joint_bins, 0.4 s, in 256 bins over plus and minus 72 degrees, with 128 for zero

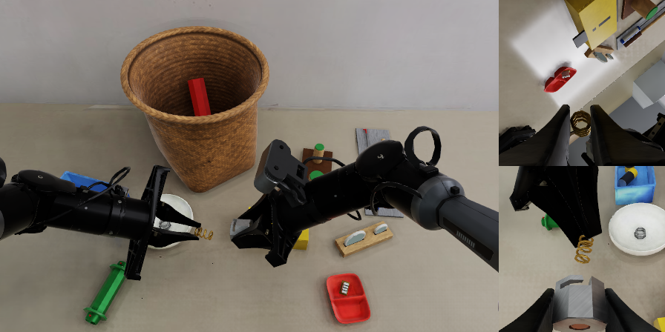R joints 23 102 -64 64 58 -90, 294 -14 188, -1 78 -62, 95 -18 -24, 33. L joints -10 96 -52 -73 56 -16, 308 69 163, 15 -81 -57, 80 -24 55, 14. Camera -15 -27 723, 63 1 -78, 2 -100 0

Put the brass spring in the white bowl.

128 128 128 128 128 128 0 120 137 109 175 121 136 20
